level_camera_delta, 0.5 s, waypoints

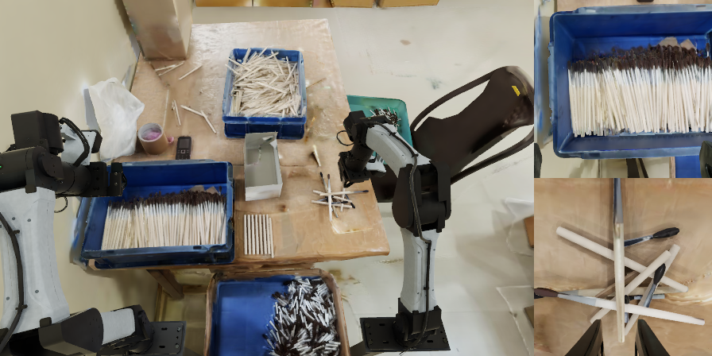R 253 858 548, -10 99 -4, 20 -2 -98, 22. L -358 596 376, -1 88 48, 100 -1 4, 98. Camera 950, 1 84 55, 100 -1 0

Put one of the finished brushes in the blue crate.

R500560501503500488495 L500500500
